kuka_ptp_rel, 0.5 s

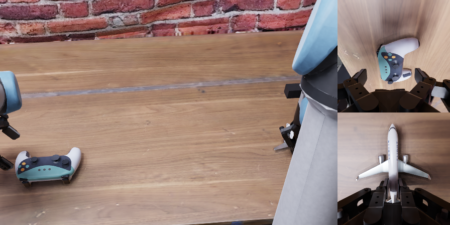R joints -205 -73 127 -144 -90 -25, 468 -320 26, 1 0 -100, 0 -100 0, 16. L joints -167 -75 116 -123 -119 -75, 460 375 105, 0 -50 -87, 100 1 -1, 85. Camera -193 76 845, 71 -7 -70, -9 -100 0

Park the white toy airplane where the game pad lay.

R: PTP_REL {A1 0.07, A2 -4.00, A3 -1.71, A4 6.11, A5 -0.10, A6 0.11}
R: GRIP(84.7)
L: GRIP(84.7)
